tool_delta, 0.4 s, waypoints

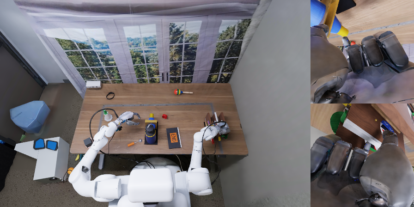R 488 1337 599, 2 97 24, -100 3 -5, 36, tips -47 -145 227, -43 -190 227, -17 -149 123, 4 -150 118, 19 -160 112. L -159 1283 633, 57 82 -1, 1 0 100, 34, tips -70 138 224, -69 181 224, -35 144 125, -13 145 122, 3 153 113. Camera 1442, -2 85 53, 100 2 0

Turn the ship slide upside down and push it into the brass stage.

R501501515499500500464t508487496i505515496 L500500500500500500502t500500500i500500500
